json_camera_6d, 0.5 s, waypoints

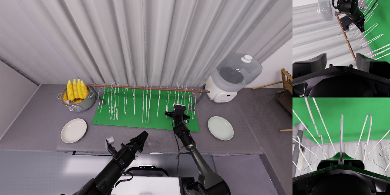R 218 95 738, 16 -33 93, -98 -19 10, 2. L -17 163 414, 60 -49 63, -34 56 76, 60. Camera 865, 0 -53 -85
{"right": {"position": [0.218, 0.095, 0.738], "rotation": [-0.141, 0.926, 0.349, -0.977, -0.187, 0.102], "gripper": 0.002}, "left": {"position": [-0.017, 0.163, 0.414], "rotation": [0.726, 0.668, -0.162, -0.343, 0.556, 0.757], "gripper": 0.060}}

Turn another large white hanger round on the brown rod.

{"right": {"position": [0.215, 0.070, 0.746], "rotation": [-0.144, 0.956, 0.255, -0.982, -0.169, 0.080], "gripper": 0.000}, "left": {"position": [-0.017, 0.163, 0.414], "rotation": [0.726, 0.668, -0.162, -0.342, 0.555, 0.758], "gripper": 0.060}}
